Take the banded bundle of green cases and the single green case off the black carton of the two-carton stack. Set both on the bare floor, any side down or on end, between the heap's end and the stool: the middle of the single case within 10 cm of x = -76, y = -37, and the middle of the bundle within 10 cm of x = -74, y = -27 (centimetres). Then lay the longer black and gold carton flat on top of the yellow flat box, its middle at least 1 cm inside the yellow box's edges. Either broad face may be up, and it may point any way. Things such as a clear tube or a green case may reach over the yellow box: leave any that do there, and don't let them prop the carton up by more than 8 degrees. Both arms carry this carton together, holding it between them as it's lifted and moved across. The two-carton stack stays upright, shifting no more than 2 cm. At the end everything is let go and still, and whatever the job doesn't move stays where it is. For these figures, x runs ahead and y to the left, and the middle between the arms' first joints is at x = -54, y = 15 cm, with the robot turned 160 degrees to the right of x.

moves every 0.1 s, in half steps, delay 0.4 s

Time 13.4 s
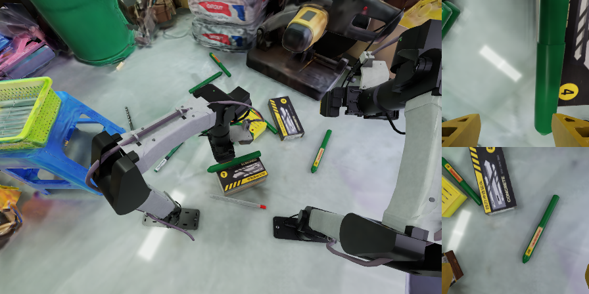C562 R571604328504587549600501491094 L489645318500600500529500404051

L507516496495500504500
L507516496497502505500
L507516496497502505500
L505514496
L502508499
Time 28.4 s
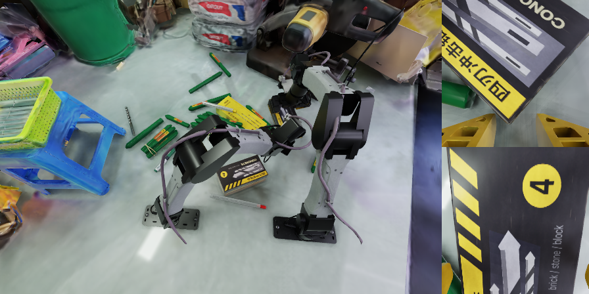C562 R556667378497598519598500518094 L550674347541574553579500438028

R501494504 L498500501
R500494506
R501496504
R500496503
hold
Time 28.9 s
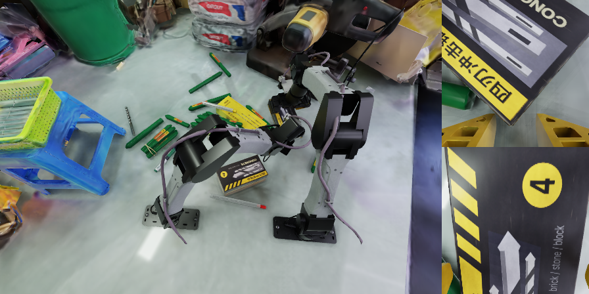C562 R556667378497598519598500518094 L550674347541575552578500438028

hold
R500508500
R500518497497500500500
R500524494494500500500
R499526490492500499500
R499526490493500501500
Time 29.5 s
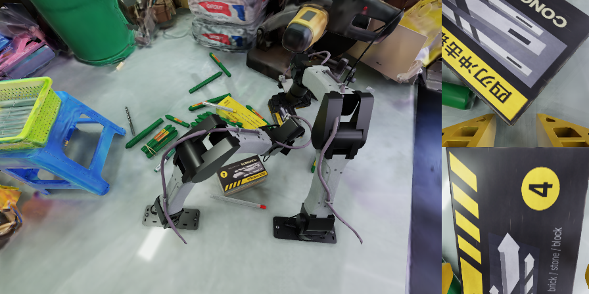C562 R556667379497598520598499518094 L550674347541575552578500438028

R499522493493500501500
R498522491493500501500
R498522491493500501500
R499514493
R499508493
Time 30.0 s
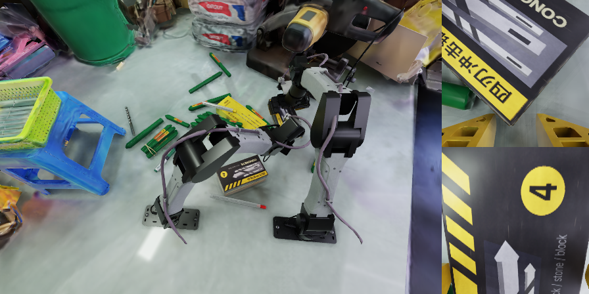C562 R556670379497598518598500518094 L550674347541575552578500438028

R499504493
R499504493
R499504496
R499504493
R499504496
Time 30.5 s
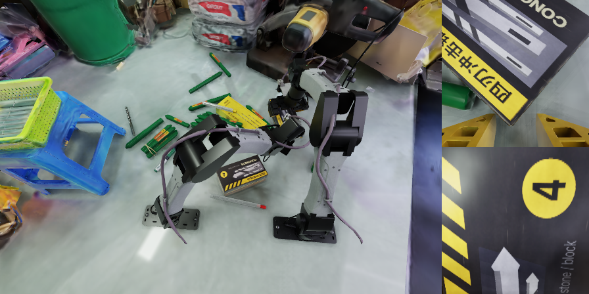C562 R556672378497599516598500517094 L550674347541575552578500438028

R499504496
R499504496
R499504496
R499504496
R500504497
R500502497
R500502497
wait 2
R500502497500500500494 L501500507
R500502497500500500494 L502502514
R500502497500500500487 L506502519
R499502496500500500487 L510500521
R499502493500500500487 L513496518
R498502491500500500487 L509496523
R498502491499500498494 L508494522502500499495
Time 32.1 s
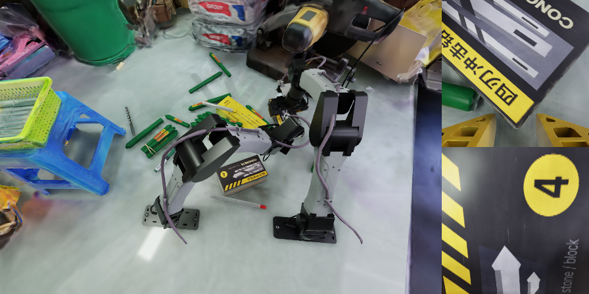C562 R556672378497599515598500517089 L549675348541575552579500438028

R498502491497500500494 L507494520503500497495
R498502491497500500494 L507494520
R498502491497500500504 L505494522
R498502491 L505494522
R498502491 L504494520
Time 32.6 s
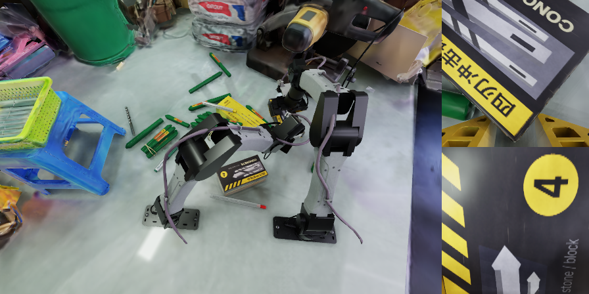C562 R556672378497599516598500518085 L551675349541576550578499437026

R498478491 L504470520
R496454493 L503446519
R498428494 L504420520506498498500
R496402501 L504394526509494495500
R491390511507500505500 L499378533515492493500
R489390512510500505500 L497374534516490491500
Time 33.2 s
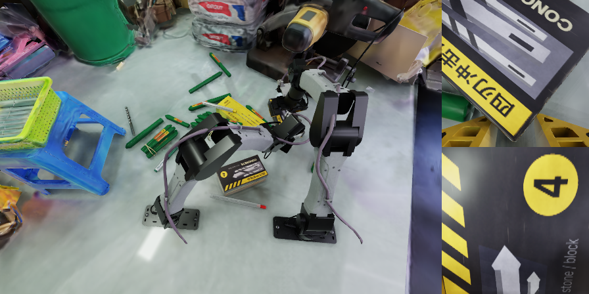C562 R556672378498599516598500518085 L551675349541577549577499436025

R488416513511500507500 L496398535516490491500
R486440512511498507500 L494422534516490491500
R485454510509498508500 L493436532515490493500
R487456509509498508500 L495436531515490493500
R487456509509498508500 L495436531515490493500
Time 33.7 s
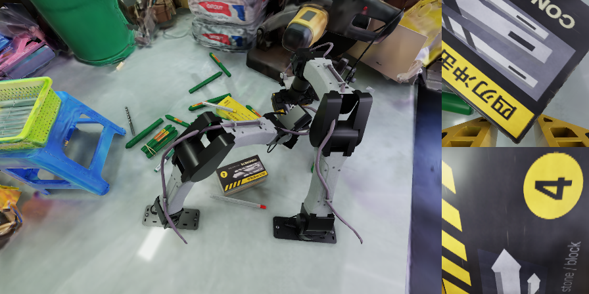C562 R558661377501599512599497517085 L552666347541580544575498434025

R487456509509498508500 L496438532516490491500
R487462509508500506500 L495442531515492493500
R488470505507500505500 L495450525512492492500
R490480501504500505500 L498458520510494494500
R495488497 L501464517508496494500
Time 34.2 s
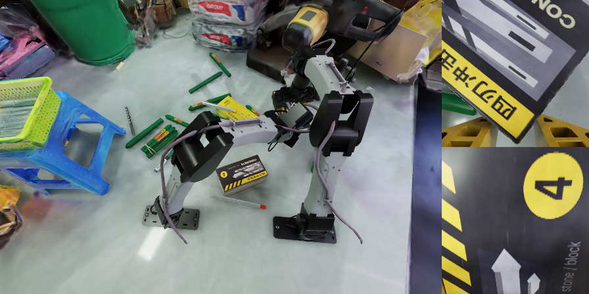C562 R558658377500599513598497517085 L552663348540579546576499435025

R495492497 L502468514508496494500
R495496494 L502470514506496492500
R496496495 L502470514506496495500
R496496495 L503470513505496493500
R495496494 L503470513506496492500
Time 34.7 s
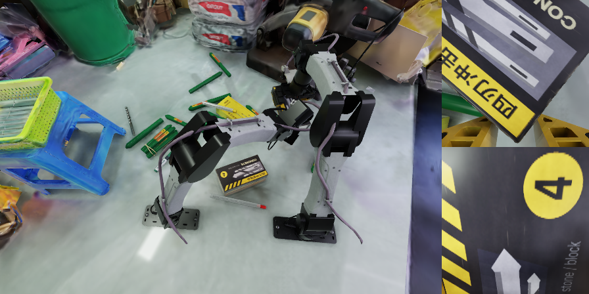C562 R557655379498599516598499517085 L551661350540578548577500436025

R496496495 L503470513506496492500
R496496495 L503472513506496492500
R496496495 L503472513506496492500
R496496495 L503472513505496493500
R496496495 L503472513505496493500
R496498495 L503472513506496492500
R496498495 L503472513508496494500
R473498486497494500500 L484470503505490493500
R448498476494488500500 L466470494502484493500
R423500465493480498500 L446468483501476492500
R408508457489476499500 L435474473498472491500
R435518461487484498500 L453484479498478491500
R438524458485484497500 L455488478496478493500
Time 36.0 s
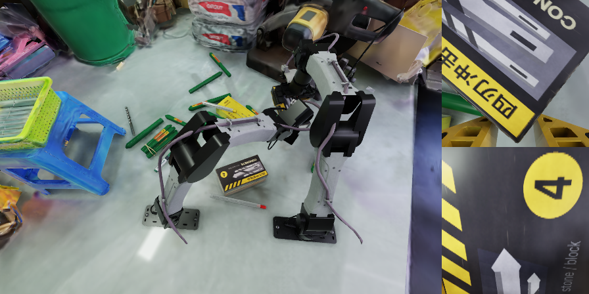C562 R556654379498599517598499518085 L550660349539578549577501437025

R436528455483484499500 L452490475496476493500
R445526457485488497500 L458488478498480494500
R447526459485488497500 L458490481500478494500
R452526459485488497500 L462492483503480495500
R449526459485488497500 L459492482502480496500
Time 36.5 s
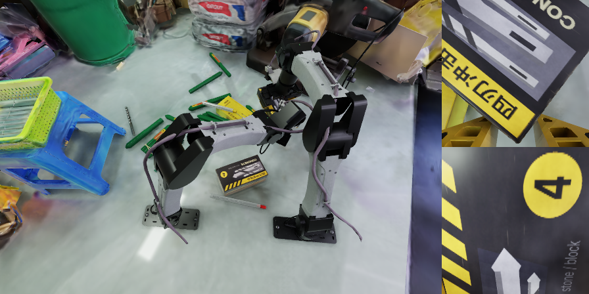C562 R540652375497599515594498533085 L539657345534579551585497448024

R463526466487492498500 L468494490503484497500
R474534470487496498500 L474504494506486498500
R480540470487498498500 L478512495506488498500
R478542471489498499500 L475516495506488500500
R484538475490500498500 L479512500507490502500
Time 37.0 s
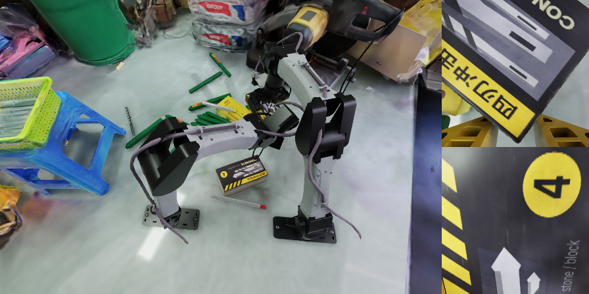C562 R531652371497599512591498541085 L533656341531580551589493455024

R488534476490500498500 L481510503507492502500
R492534478492502499500 L484510503508492501500
R490538479492502499500 L483514501508492501500
R489540478492502499500 L481516503508492501500
R491538477492502499500 L481514503507492502500
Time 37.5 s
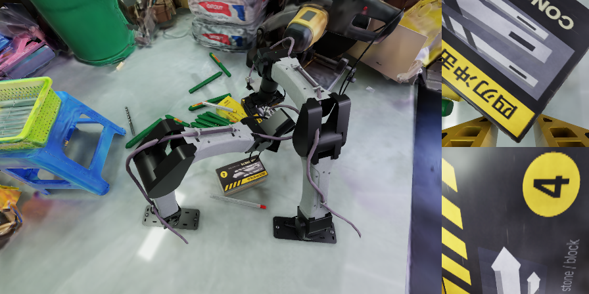C562 R527655369497599510590498544086 L530658339531581551591492458024

R492532478490502498500 L484508503508492504500
R495526478490502498500 L485504504508492501500
R496526480492502499500 L487502506508494501500
R494526481492502499500 L485502504508494504500
R493526480492502499500 L485502504508492504500
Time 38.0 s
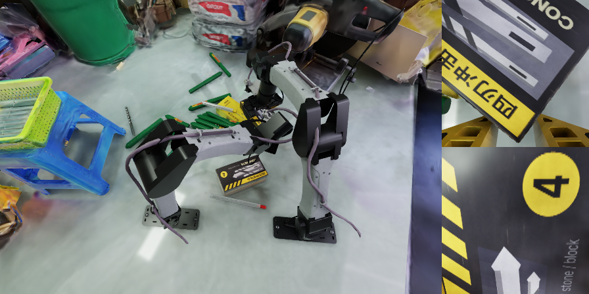C562 R526658369497599510590498544086 L530661339531581551591492459024

R495526478492502499500 L485502504508492504500
R495524478492502499500 L485502504508492504500
R495524478490502498500 L485502504508494504500
R493524480489502499500 L485502504508494504500
R494524481492502499500 L485502504508494504500
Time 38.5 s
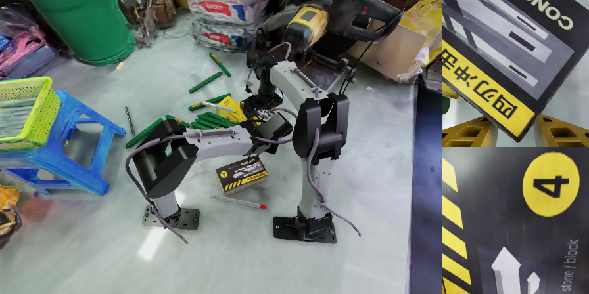C562 R526658369497599511590498544086 L530661339531580551591491459024

R494524481492502499500 L485502504508492504500
R493524480490502498500 L485502504508492504500
R493524480490502498500 L485502504508494504500
R493514480492502499500 L485490504508494504500
R493502480492502499500 L484480503508494504500
R493496480492502499500 L484474503508492504500
R496490483492502499500 L490468506508492501500
R497496487493502498500 L491476511508492501500
R498504488495502497500 L493484514508492501500
R498512488493502498500 L493492514510492502500
R498512488493502498500 L493492514508492504500
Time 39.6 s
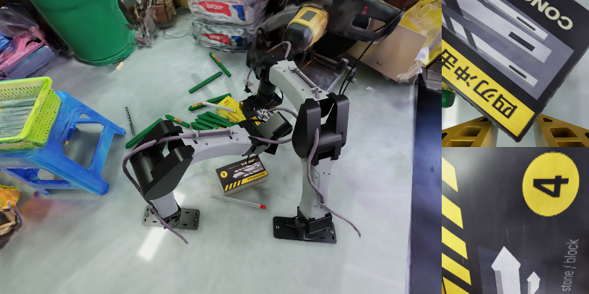C562 R526657368497600509590499544086 L529659338531581550591491458024

R498512488493502498500 L493492514508492504500
R498512488493502498500 L493494514508492504500
R499514490493502498500 L493494514510492502500
R499514490493502498500 L493494514508492504500
R498514488495502497500 L493494514508492504500
R498514488493502498500 L495494512508492504500
